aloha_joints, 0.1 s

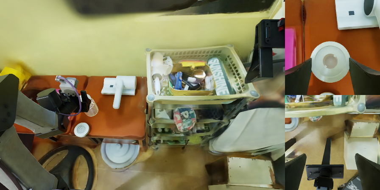R joints -11 85 110 -87 -5 -9, 271 -268 471, 47 -1 -88, -1 -100 0, 87. L joints 21 118 32 54 22 13, 400 316 129, 88 -7 -47, -8 -100 0, 63. Camera 53 -13 724, 54 6 -84, 6 -100 -4
[0.366, 2.051, 0.565, 0.951, 0.390, 0.218, 0.72, -0.187, 1.480, 1.913, -1.522, -0.082, -0.156, 1.00]

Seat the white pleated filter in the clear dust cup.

[0.365, 2.078, 0.570, 0.971, 0.388, 0.217, 0.52, -0.187, 1.480, 1.913, -1.522, -0.082, -0.156, 1.00]
